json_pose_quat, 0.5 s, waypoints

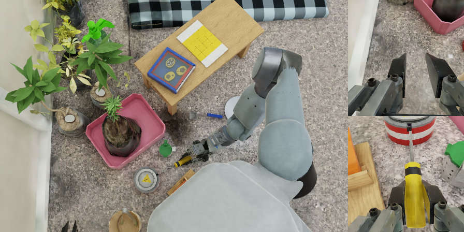R 203 -115 32, 19 78 -59, 97 -24 0, 20. L 271 314 250, 58 -41 -71, -58 -82 0, 23. Camera 96 18 1436, 19 -16 -97, -65 -76 0
{"right": {"position": [0.203, -0.115, 0.032], "rotation": [0.279, -0.703, -0.549, -0.355], "gripper": 0.020}, "left": {"position": [0.271, 0.314, 0.250], "rotation": [0.114, 0.880, -0.280, 0.365], "gripper": 0.023}}

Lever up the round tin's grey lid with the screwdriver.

{"right": {"position": [0.204, -0.119, 0.057], "rotation": [0.261, -0.715, -0.553, -0.339], "gripper": 0.006}, "left": {"gripper": 0.024}}
